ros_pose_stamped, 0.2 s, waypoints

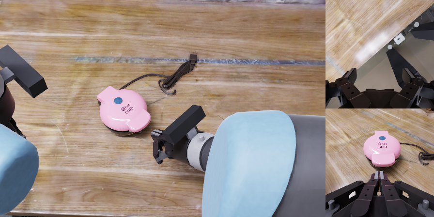R 465 11 99, 54 57 -61, 73 -68 1, 1. L 322 250 302, -1 0 -100, -68 -74 1, 85. Camera 22 -12 884, 55 2 -83, 3 -100 0
right_pose: {position: {x: 0.4647, y: 0.0107, z: 0.0986}, orientation: {x: -0.823, y: -0.359, z: -0.404, w: 0.172}}
right_gripper: {position: 0.0012}
left_pose: {position: {x: 0.3223, y: 0.2504, z: 0.3024}, orientation: {x: 0.931, y: -0.364, z: -0.007, w: 0.000}}
left_gripper: {position: 0.0849}

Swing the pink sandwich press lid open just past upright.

right_pose: {position: {x: 0.4853, y: 0.0184, z: 0.0499}, orientation: {x: -0.824, y: -0.359, z: -0.404, w: 0.172}}
right_gripper: {position: 0.0011}
left_pose: {position: {x: 0.3222, y: 0.2504, z: 0.3023}, orientation: {x: 0.931, y: -0.364, z: -0.007, w: 0.000}}
